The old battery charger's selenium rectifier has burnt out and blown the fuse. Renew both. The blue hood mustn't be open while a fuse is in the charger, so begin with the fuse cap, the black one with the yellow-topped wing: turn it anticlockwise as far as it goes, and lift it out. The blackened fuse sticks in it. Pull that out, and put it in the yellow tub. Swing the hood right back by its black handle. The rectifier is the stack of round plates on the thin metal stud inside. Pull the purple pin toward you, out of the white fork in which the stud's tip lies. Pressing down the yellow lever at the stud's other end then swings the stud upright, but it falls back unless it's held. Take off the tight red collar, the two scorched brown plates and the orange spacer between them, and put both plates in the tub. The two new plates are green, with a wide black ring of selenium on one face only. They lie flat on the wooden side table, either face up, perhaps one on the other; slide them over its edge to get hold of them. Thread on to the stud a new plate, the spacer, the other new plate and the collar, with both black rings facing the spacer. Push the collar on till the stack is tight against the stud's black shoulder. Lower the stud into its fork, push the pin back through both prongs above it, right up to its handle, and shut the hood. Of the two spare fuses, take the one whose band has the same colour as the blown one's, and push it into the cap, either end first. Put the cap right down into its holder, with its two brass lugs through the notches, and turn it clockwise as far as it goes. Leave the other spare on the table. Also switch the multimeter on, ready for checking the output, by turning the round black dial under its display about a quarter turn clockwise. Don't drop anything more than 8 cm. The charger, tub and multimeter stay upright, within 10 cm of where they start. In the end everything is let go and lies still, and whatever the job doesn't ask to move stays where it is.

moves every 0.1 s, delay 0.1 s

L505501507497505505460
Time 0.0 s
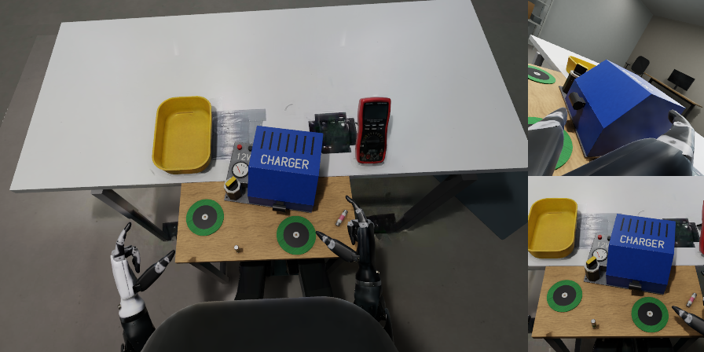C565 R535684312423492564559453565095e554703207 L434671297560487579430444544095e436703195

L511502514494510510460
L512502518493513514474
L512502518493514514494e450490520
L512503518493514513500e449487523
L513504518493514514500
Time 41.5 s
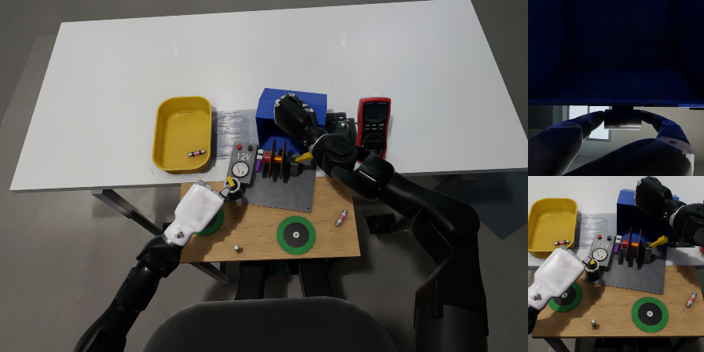C565 R515664380517536592402499518036e577644294 L469682329531557576558425532022e406691241

R497495500 L506494495506504504500e491492504
R497495500 L506495495506504503500
R497495500 L506495495506504503500
R498496500 L505495496506503503500
R498496500 L504496498504502502500
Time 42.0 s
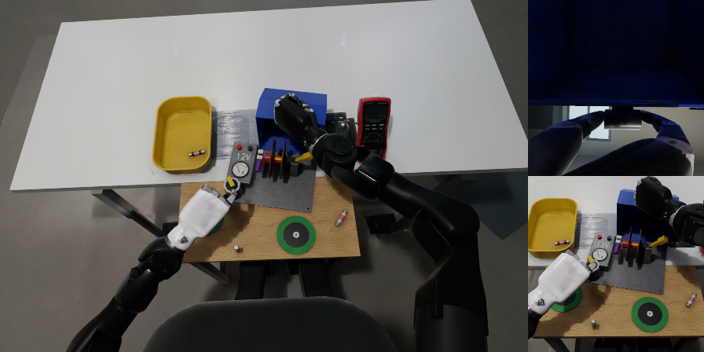C565 R515664380517536592402499518036e577644294 L472681327532552579565427522022e404689242

R498496500 L502496499e494494504
R498496500 L501496500e494494504
R498496500 L500496500
R498497500 L501496500
R498497500 L500497500
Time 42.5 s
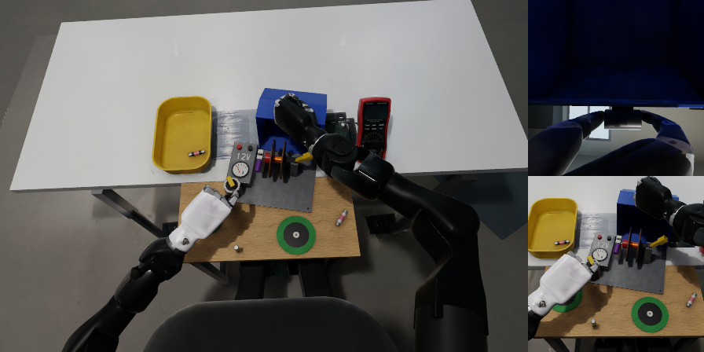C565 R515664380517536592402499518036e577644294 L473681326532551580566428519022e402688242

R498497500 L500497501
R499497500 L500498500
R499497500
R498497500
R499497500
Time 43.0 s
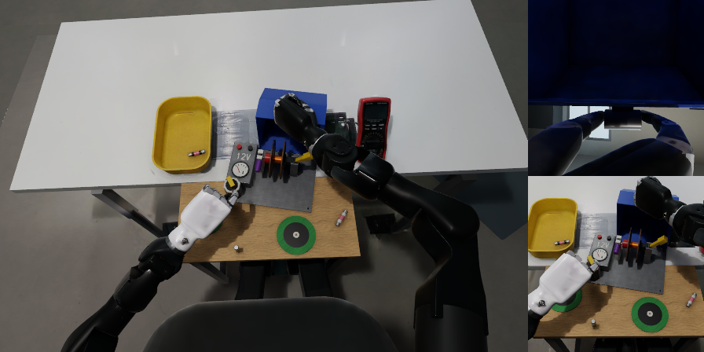C565 R515664380517536592402499518036e576643294 L473680326533550580566427519022e403688243

R499498500
R499498500
R499498500
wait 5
R500499500500500500514 L513502508502501500500
R500498500501500500514 L525505515503501500500
R501501500500500500509 L531506519504501500500
R510524500495502496500 L527511522502500500500
R512528500494503496500 L521518526
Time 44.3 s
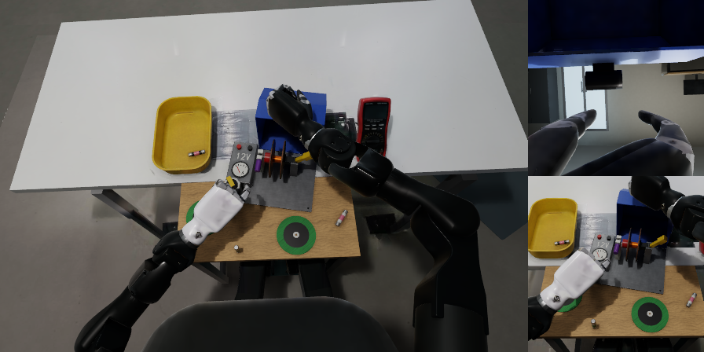C565 R511656381513530594401494515043e576642295 L481682331533547582566427515022e409690248

R508519499496502498500 L517521528500498501500
R505504487500503500500 L515517524498499500500
R504496475503506500500 L515512520495500499500
R502487468507510500500 L510505512497501499500
R503483468510513500500 L506501504
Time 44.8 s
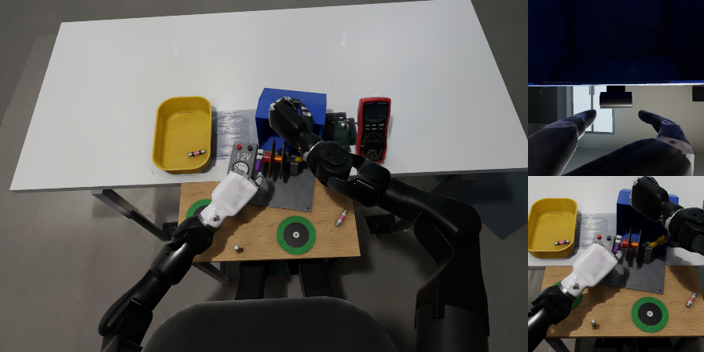C565 R512659374520531593403496523043e577644294 L487689342532549581566427518022e418691255

R500488478507508500500 L502501500
R500491478506510501500 L502502500
R505488474508516502500 L502502500
R500490469507515506500 L502502500
R498496471505514508500
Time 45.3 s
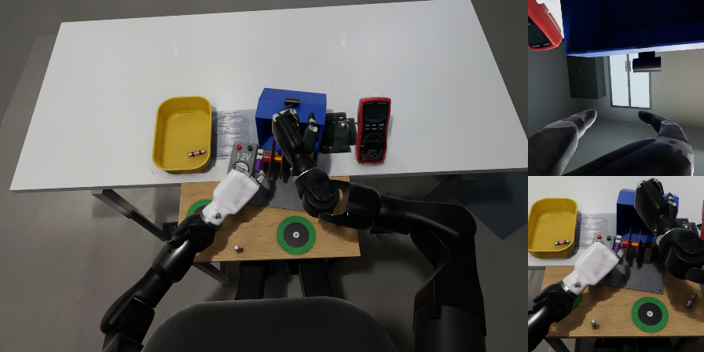C565 R517651363543517589411490545043e576649293 L488689343533550580566427518022e419691256

R500503478502515511500
R498508481500514514500e472535491
R499512486498513516500e471540486
R500521488495512517500
R500523491494511517500
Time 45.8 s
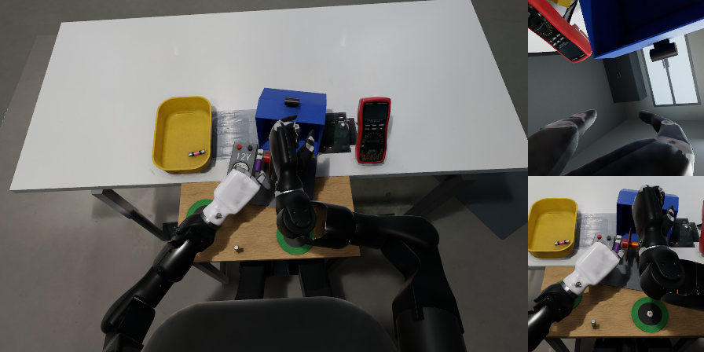C565 R518652353559525577429472564043e565661290 L488690343533550580566427518022e419691256

R500521494494511518500e469535480
R500522495493510519500
R498526495492509518500
R499523497493510518500e469523481
R499523498493510519500e468520481
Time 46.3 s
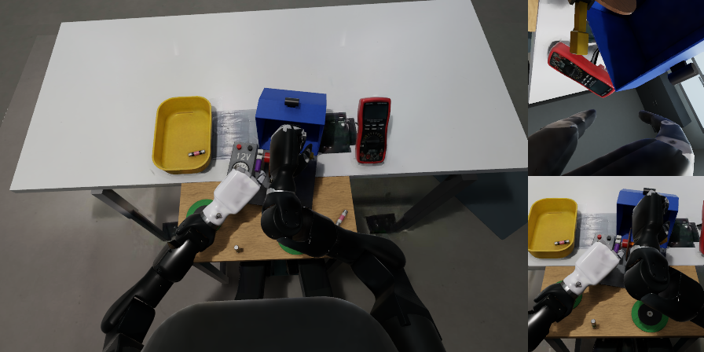C565 R519660352560549563452460578043e552674283 L488690343533550580566427518022e419691256

R497524497492509519500
R497522498493508518500
R497519500493508518500e471509486
R498519501492508519500e468508484
R494519500492507519500
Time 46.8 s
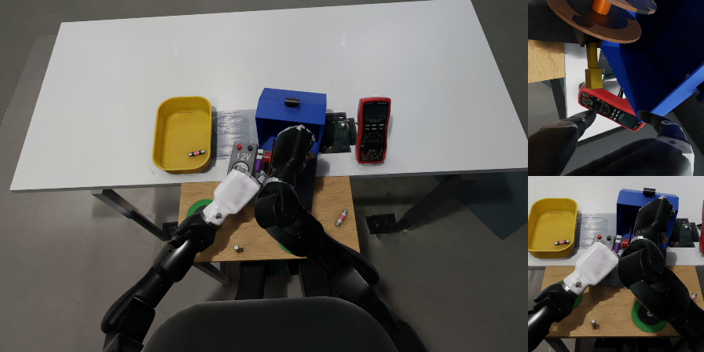C565 R520670352548575546480458589043e538679276 L488690343533550580566427518022e419691256

R494516501493507519500
R496513502493508519500
R497512503493508518500e471496492
R495508502494507519500e469494492
R491508500494505520500
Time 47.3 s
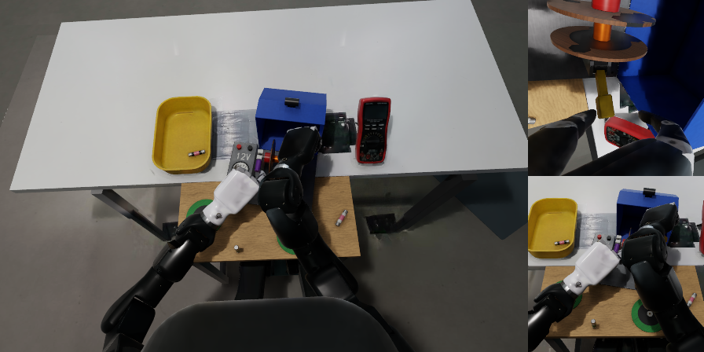C565 R520677353529590532503465594043e529679273 L488690343533550580566427518022e419691256

R491500501494504520500
R494494501494504519500
R496495502495503512500e484488503
R497500502496502506500e484491499
R494505500496500504500
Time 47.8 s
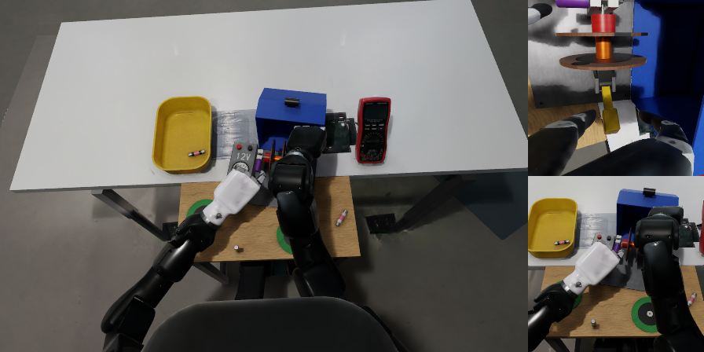C565 R518679353505598521518478596043e522675274 L488690343533550580566427518022e419691256

R495503500497500502500
R498501501
hold
hold
hold
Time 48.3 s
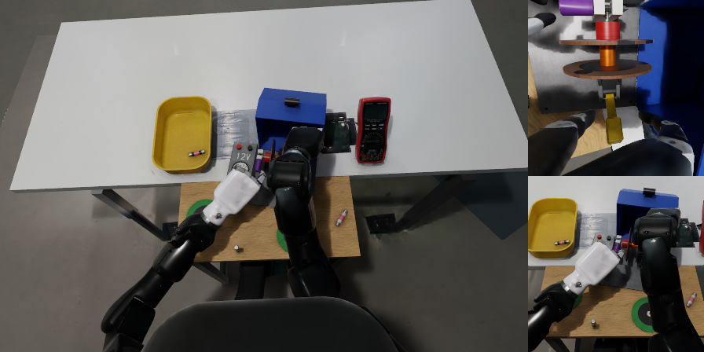C565 R517681353503598518519482596043e520674273 L488690343533550580566427518022e419691256

hold
hold
hold
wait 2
R500499500500500500460 L500501505
R500500500500500500460 L501501509
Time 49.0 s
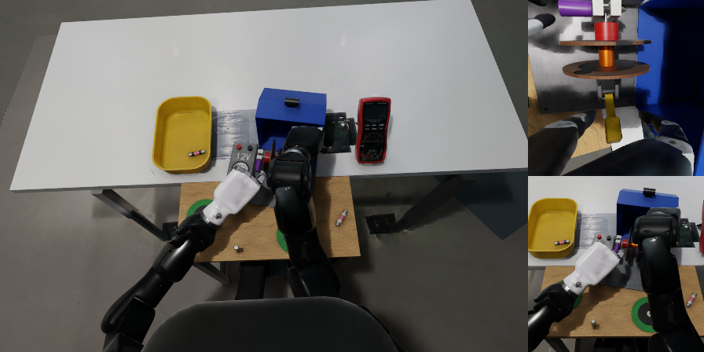C565 R517680353503598518519481596032e520673274 L488690343533550580566427518022e419691257

R500500500500500500480 L502500510
L502499506
Re493499497 L502499505
Re492498496 L502500506
R498499500 L502500508
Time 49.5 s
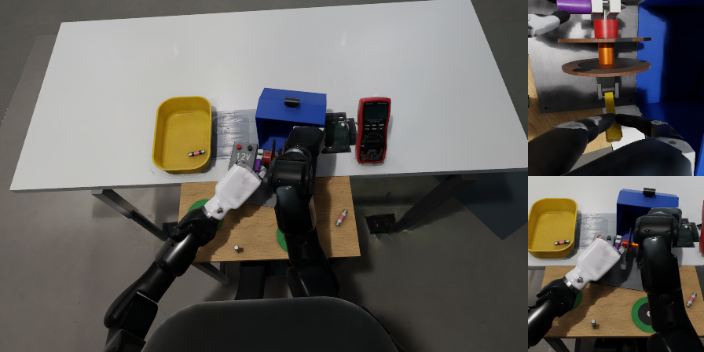C565 R517681353503598518520482596000e519673273 L489690347532550580566427519022e421690259

R498498500 L502500508
L501499505
L501499502
hold
hold
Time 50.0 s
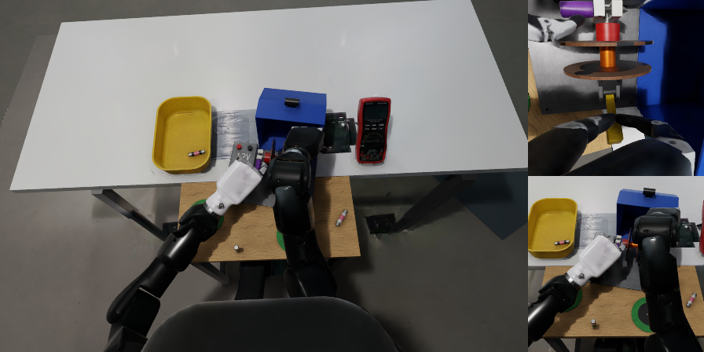C565 R516681353503598518519482597000e518673273 L489691349532550580566427518022e422689261

hold
hold
L500499499500500500475
L500499500500500500475
L500499500500500500491
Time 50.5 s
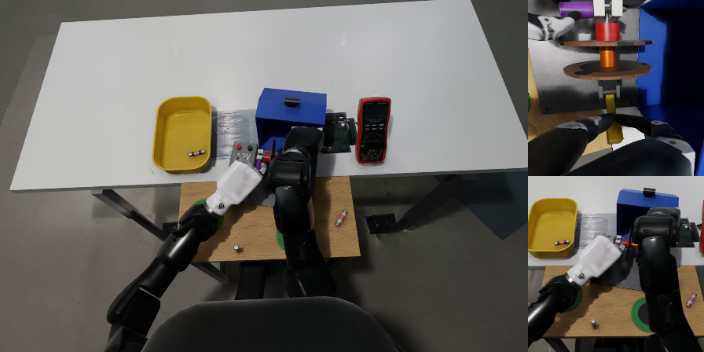C565 R516681353503598518519482597000e518673273 L489691349533550580566427519014e422690261

L500499500500500500491
L500499500500500500491
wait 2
L498500496
L496500492
L496499485
L496500478
L496500474
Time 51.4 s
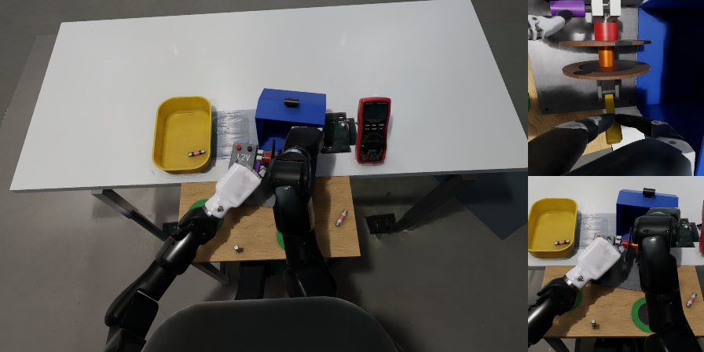C565 R516681353503598518519482597000e518673273 L489690346533550580566427519014e421690259

L495502473
L494506477499496508491
L494510481498493517491
L499509486498493519491
L504509488498494519491
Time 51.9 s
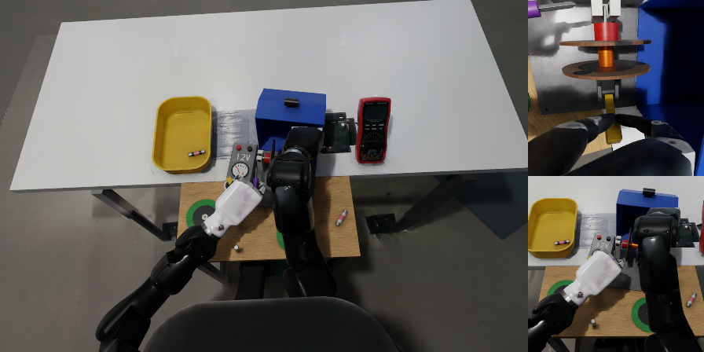C565 R516681353503598518519482597000e518673273 L488691335522555581574437523013e417692253

L507513492498493519491
L509512496499494519491
L511513497499494518491
L510514498499494519491
L509514498499495517491e513492521
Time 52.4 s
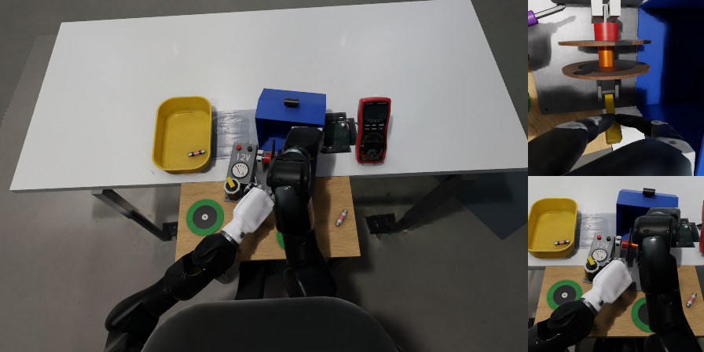C565 R516681353503598518519482597000e518673273 L489698333491560579587466536013e421692256

L507512499499495515491e509489522
L503509502500496513491
L501508503500497508491
L501508501500498505491
L499509501500497505491e501493510
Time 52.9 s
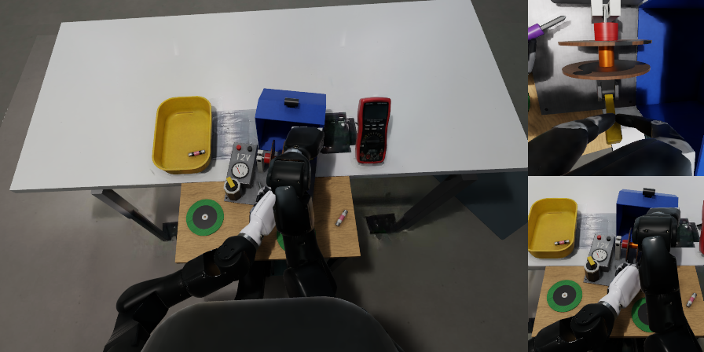C565 R516681353503598518519482597000e518673273 L492703332474558577590485541013e427689264

L499509500500498505491e500492512
L500507502500499505491
L497506502500498504491
L497504502
L497502501
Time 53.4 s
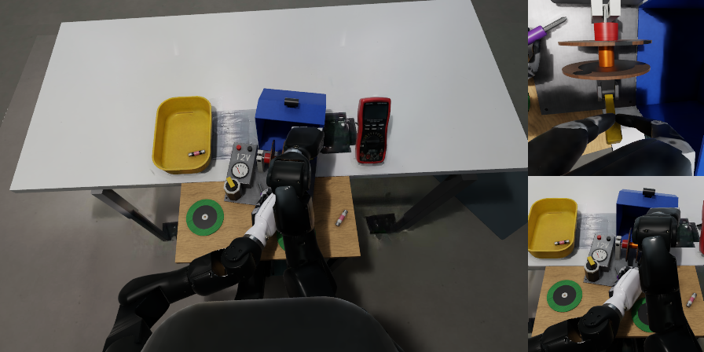C565 R516681353503598518519482597000e518673273 L493706332469557576590491543013e428688266

L498501501
L498501501
L498501501
L498501501
hold
hold
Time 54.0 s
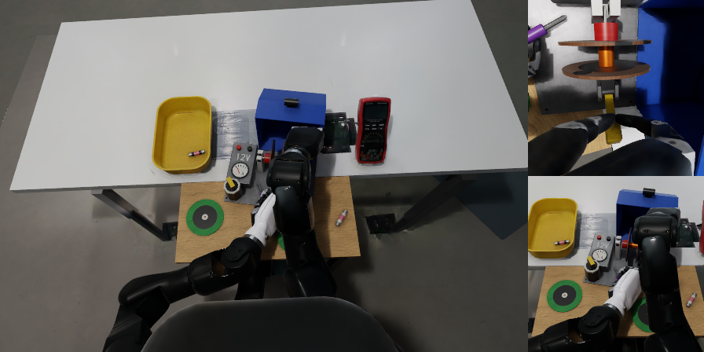C565 R516681353503598518519482597000e518673273 L492706332468556576590491544013e428688266

hold
R507502499 L500500500500500500523
R514504497500499500500 L500500500500500500523
R519508496500499503500 L500501500500500500515
R521513495499500505500 L500500500500500500506
R522518495500501508500 L499489495499500498500e495492507
R520520495501501511500 L499478489499499496500e492490509
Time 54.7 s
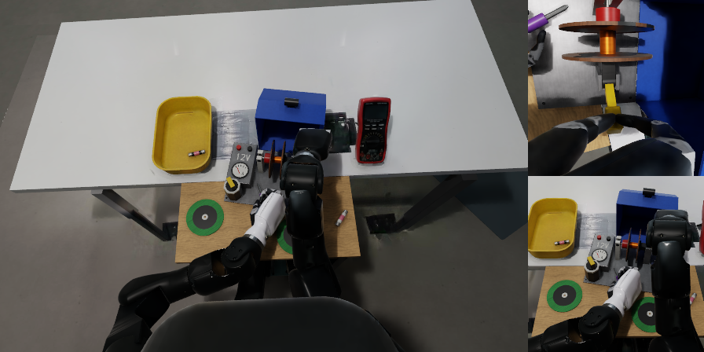C565 R521681352497598520517481597000e521676271 L492706332468557576589491544025e427688267

R520526495500502512500 L500470492498498490500
R520531495499502512500 L501473495496497484500
R514533495499501510500e518518487 L502472499495495481500
R508533494498501509500e516517487 L503472501495495481500
R505532494498501509500 L504473501494495481500
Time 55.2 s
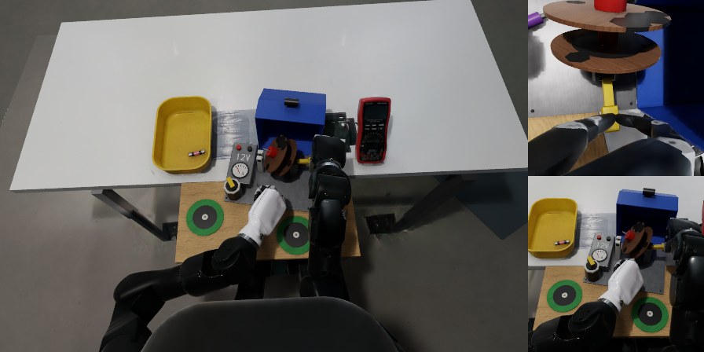C565 R526688352477594525521479595000e526682268 L493695329478568570583476550026e426686268

R502530494498501509500 L505473501494495481500
R500529495497501505500 L505472501494496481500
R498526495496501502500 L505473501494496481500
R499519495496500501500e508506495 L505473504494496481500
R499513495497500501500e509505497 L507474505494497481500
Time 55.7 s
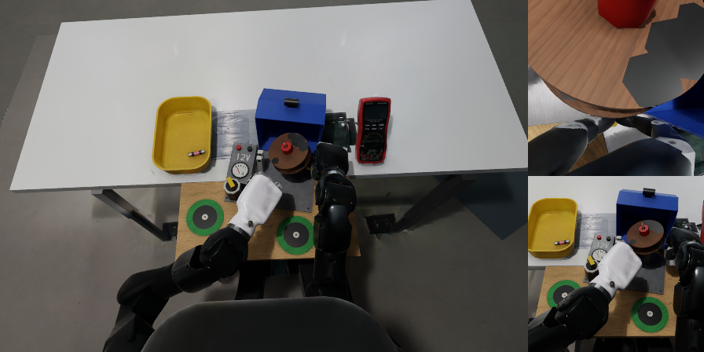C565 R527696353470591527525480595000e529686264 L495682329499581559567457561026e430686269

R500511495497499500500 L507475508493496482500e518503502
R501510495497500500500 L507477509492496482500e521504502
R500510495496500500500 L509480510490497482500
R499510495496500500500 L508482512489497483500
R499508496 L508482516489496484500
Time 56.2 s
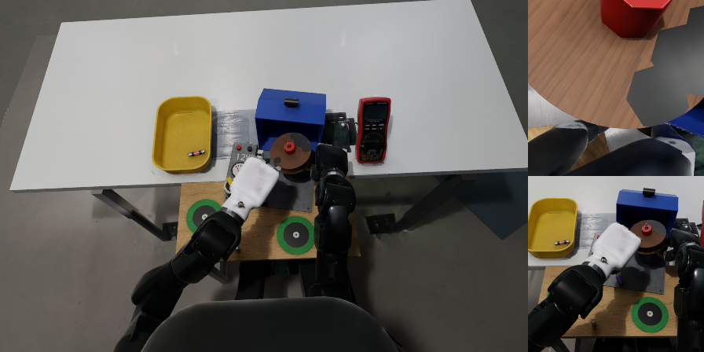C565 R527697352470592526524481595000e530687264 L498674332519586548550450570026e436687271

R500506497 L509483516489497484500e526496508
R500506497 L510486517487498485500e528495508
R500506497 L510488517486498485500
R500505498 L510487518486498486500
R500505498 L509487518486498486500
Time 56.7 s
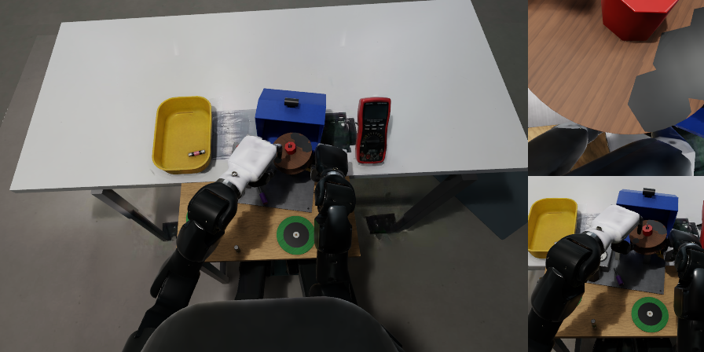C565 R527698352470592526524481595000e531687264 L502668340539587530534456583026e447683275

R500505498 L510488518486498487500
R499505498 L509489517485499487500e522485512
R500505498 L509489516485499487500e522484512
R500505498 L510488515485500487500
R500505498 L509491513484500487500
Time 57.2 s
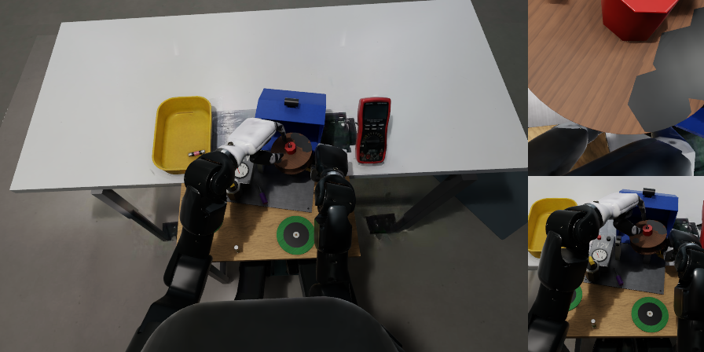C565 R527698352470592526524481595000e531687264 L506665348558581509524473593026e455677281

R500505498 L507493513484499488500
R500505498 L505498509484500488500
R500505498 L504501507484500488500
R500505498 L502505504489500493500
R500505498 L501506502495500497500
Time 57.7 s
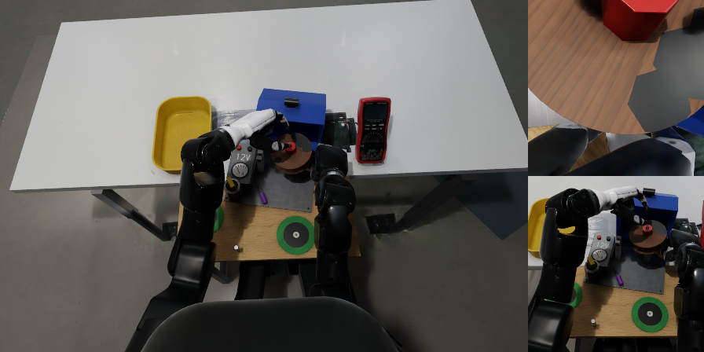C565 R527698352470592526524481595000e531687264 L508665353572568489520494598026e458671286

R500505498 L501506500498500498500
R500505498 L501506500498500498500
R500505498 L500508500498500498500
R500505498 L500506501
R500505498 L500503501
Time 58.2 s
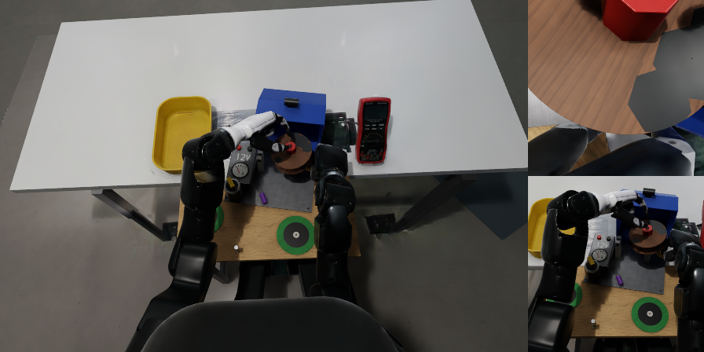C565 R527698352470592526524481595000e531687264 L509668353574566486520498598026e459671285

R500505498
R500505498
R500505498
R500505498
R500505498
R500505498
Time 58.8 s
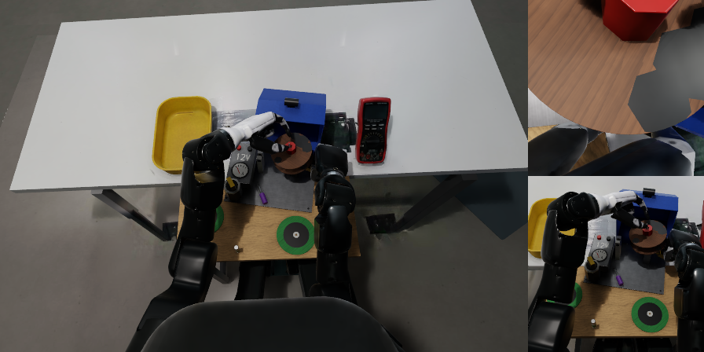C565 R527698352470592526524481595000e531687264 L509668353574565486520498598026e459671285

R500505498
R500505498
R500505498
R500505498
R500505498
R500505498
R500505498 L501505499500500499514
R500505498 L502510499500500499514
R500505498 L502512499499500500509
R500505498 L501508499499500500505
R500505498 L501505499
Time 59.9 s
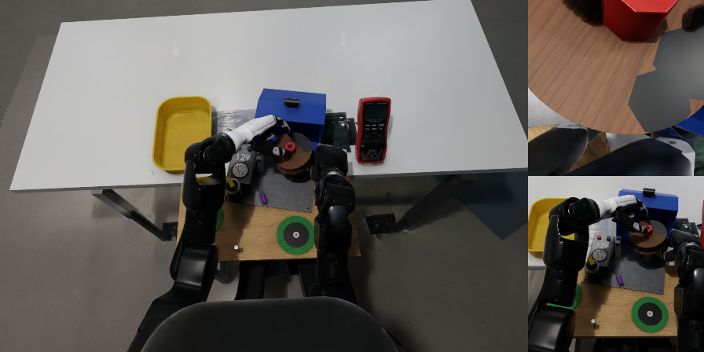C565 R527698352470592526524481595000e531687264 L509671353575565486520498598036e459673284

R500505498 L501506499
R500505498 L501508499
R500505498 L501509499
R500505498 L501507499
R500505498 L501504500
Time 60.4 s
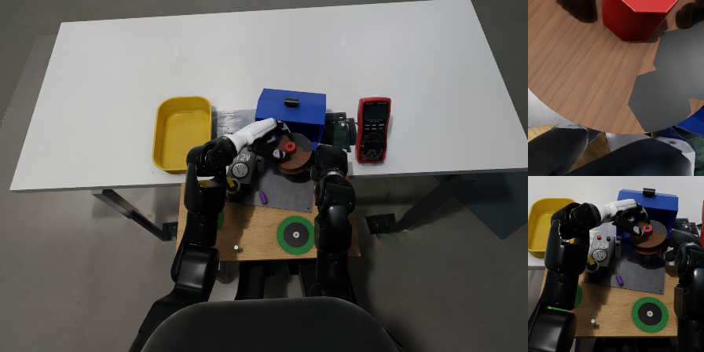C565 R527698352470592526524481595000e531687264 L509674352575564486520498598036e459674283

R500505498
R500505498
R500505498
R500505498
R500505498
R500505498
R500505498
R500505498
R500505498
R500505498
R500505498
R500505498
R500505498 L500500500500500500470
R500505498 L500500500500500500470
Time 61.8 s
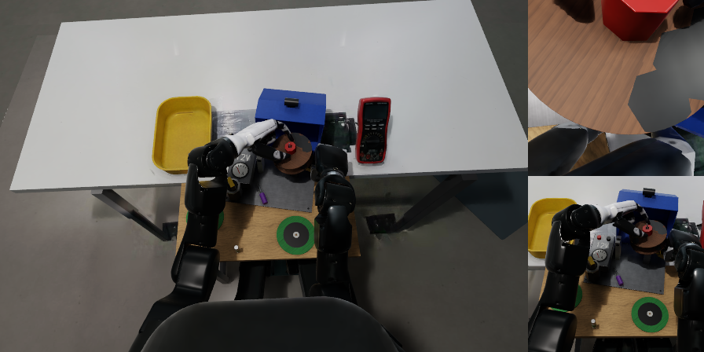C565 R527698352470592526524481595000e531687264 L510675353575564486520498598032e459675282

R500505498 L500500500500500500486
R500505498 L500500499500501500490
R500505498 L500500499500501500490
R500505498 L500500499500500500490
R500505498
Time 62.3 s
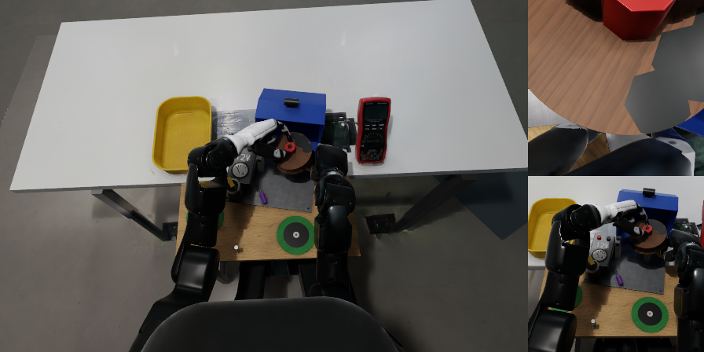C565 R527698352470592526524481595000e531687264 L510675353575564486520498598025e459675283

R500505498
R500505498 L498492500
R500505498 L495485501
R500505498 L494473501
R500505498 L493463501
R500505498 L481475501504496498490
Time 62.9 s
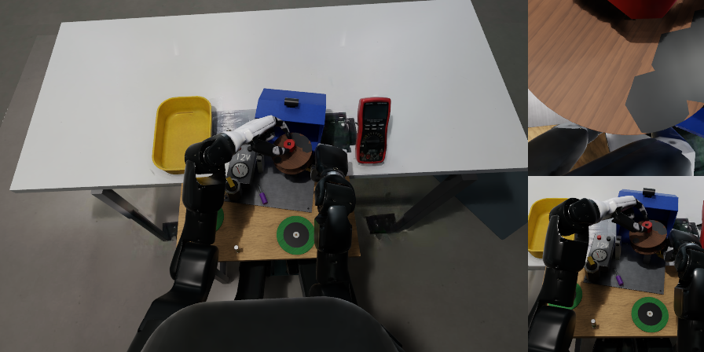C565 R527698352470592526524481595000e531687264 L509670353575564485520499598025e458673284

R500505498 L469492502507491496490
R500505498 L464508503506489496490
R500505498 L465518499504489497490
R500505498 L467521495506489497490
R500505498 L468525493506489497490
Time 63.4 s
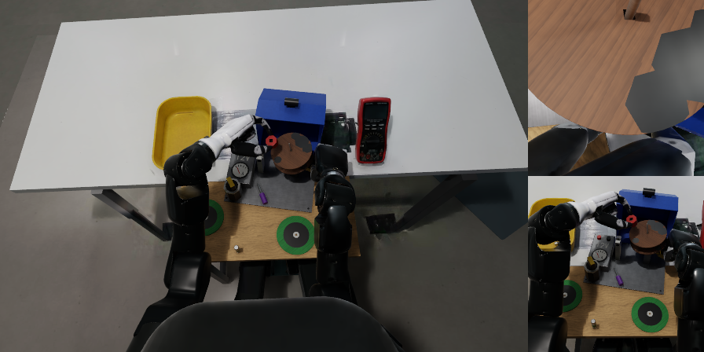C565 R527698352470592526524481595000e531687264 L497667352580560501508488599025e454679280

R500505498 L465524492503490500490
R500505498 L463520492502491502490e494519479
R500505498 L460516494502491503490e493515482
R500505498 L473511496501494501490
R500505498 L474510494498496504490
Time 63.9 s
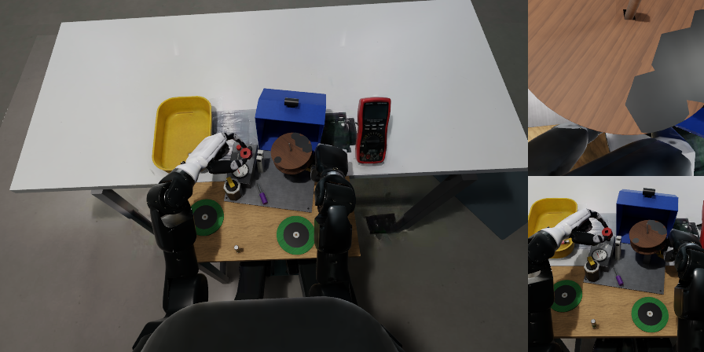C565 R527698352470592526524481595000e531687264 L482675349579560516494482598025e450689269

R500505498 L467508493497495508490
R500505498 L459508493497494509490
R500505498 L461513490495494509490
R500505498 L462517489493493509490
R500505498 L465518488492493509490
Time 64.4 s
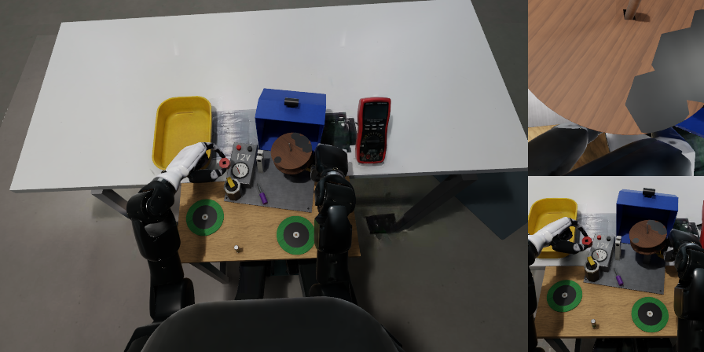C565 R527698352470592526524481595000e531687264 L467680344569570517489487599024e443691266

R500505498 L477525490494493506490
R500505498 L489533491495492503490
R500505498 L494539490494492501490e517516478
R500505498 L499525493496496500490e517510487
R500505498 L501521496498496499490
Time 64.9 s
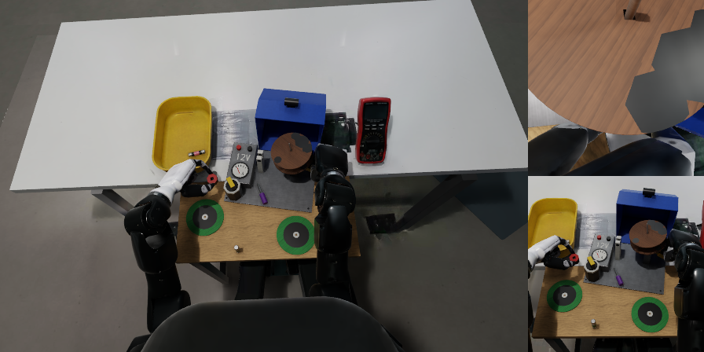C565 R527698352470592526524481595000e531687264 L459693339562577516479496598024e441695260

R499505498 L501521498499495500490
R500505498 L501525497498496500490
R500505498 L501521497498497500490
R500505498 L500516498498497500490e517504493
R500505498 L500513499499497500490e518503495
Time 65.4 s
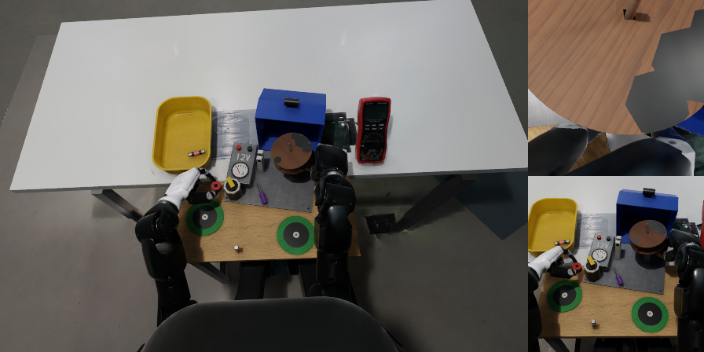C565 R527698352470592526524481595000e531687264 L460702338561577518474498597024e447698255

R500505498 L502509499
R500505498 L499509499
R500505498 L497509500
R499505498 L497510500
R500505498 L497510500
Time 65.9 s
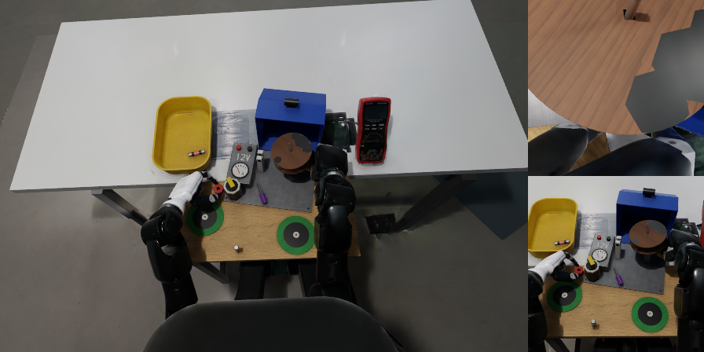C565 R527698352470592526524481595000e531687264 L461706338561577518473499596024e451699253

R500505498 L498507500
R500505498 L498504500
R499505498 L498501500
R500505498 L498501500
R500505498 L498501500
R500505498 L498501500
R500505498
R500505498
R500505498
R500505498
R500505498
R500505498
R500505498
R500505498
R500505498 L500501500499500500526
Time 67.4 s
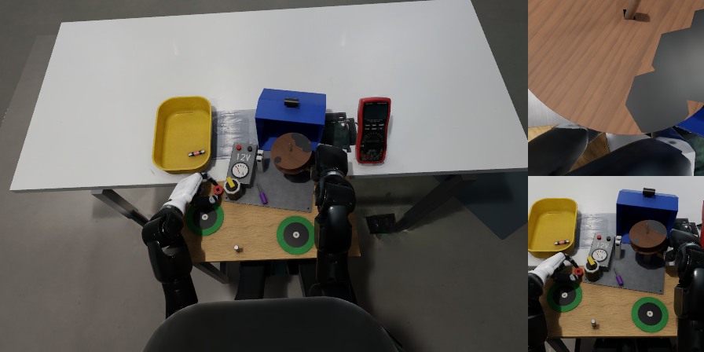C565 R527698352470592526524481595000e531687264 L460708338561577519472499596024e451700252

R500505498 L500501500500500500526
R500505498 L500500500500500500516
R500505498 L500499500500500500506
R500505498
R500505498
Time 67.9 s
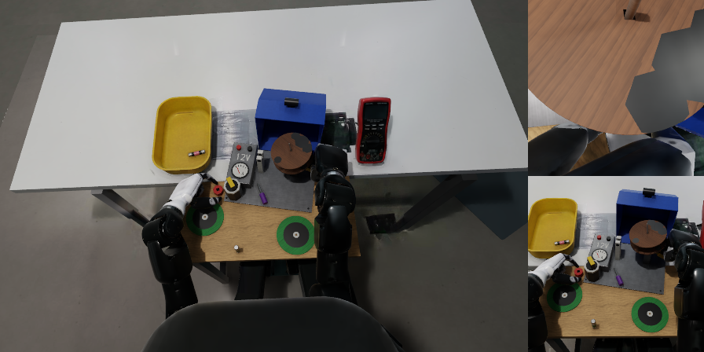C565 R527698352470592526524481595000e531687264 L460709338561577518472499596039e450700252

R500505498
R500505498
R500505498
R500505498 L491486498
R500505498 L482472496501501499500
R500505498 L481471496503507494500
R500505498 L485479495504512490500
R500505498 L487489492501514488500
R500505498 L488491492499514488500e460493503
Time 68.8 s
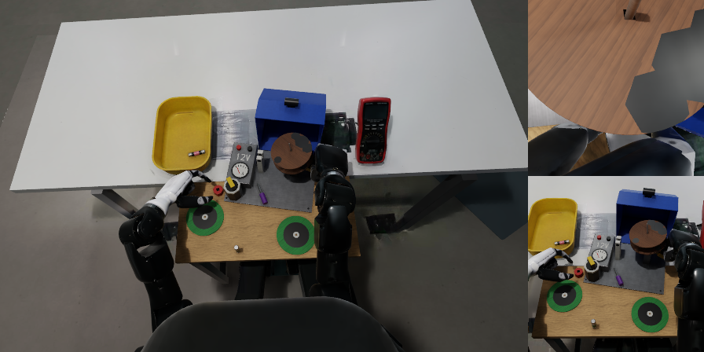C565 R527698352470592526524481595000e531687264 L456699335572568512485499599039e442698255

R500505498 L490489493497513487500e459491503
R500505498 L490490493495512487500
R500505498 L494490493494510486500
R500505498 L499488493493510485500e477489506
R500505498 L501487494492509484500e476490504
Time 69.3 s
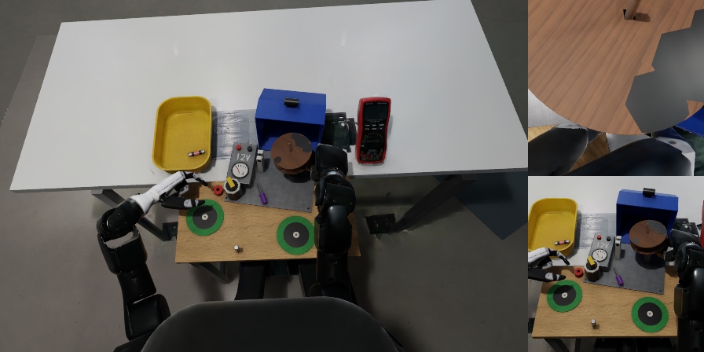C565 R527698352470592526524481595000e531687264 L454693330588547490508506599039e429694257

R500505498 L499489494491507485500
R500505498 L502487494490505485500
R500505498 L506485493489505484500
R500505498 L508485492489504484500
R500505498 L510485491488502484500
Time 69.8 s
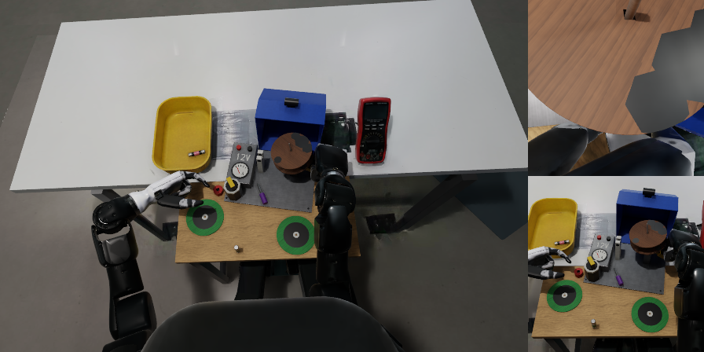C565 R527698352470592526524481595000e531687264 L457686327595517475522516596039e421691258

R500505498 L512484491488500484500
R500505498 L512483492488499483500e498507488
R500505498 L515482492488497483500e448488475
R500505498 L514488493487495487500
R500505498 L511499491483494491500
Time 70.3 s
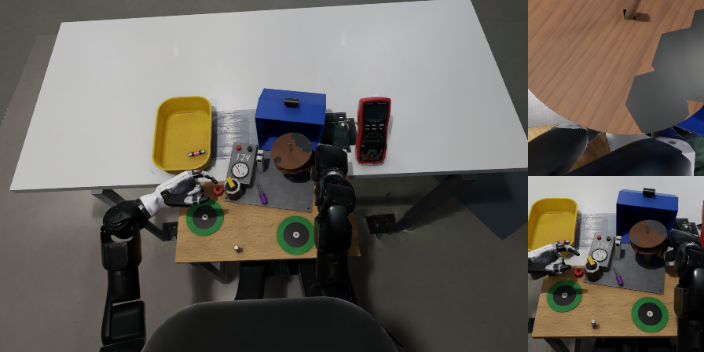C565 R527698352470592526524481595000e531687264 L464673325595479477528524593040e416691254

R500505498 L516500491484495491500
R500505498 L519494493486495489500
R500505498 L519490494487494488500
R500505498 L518491496487493488500
R500505498 L520491497486493488500
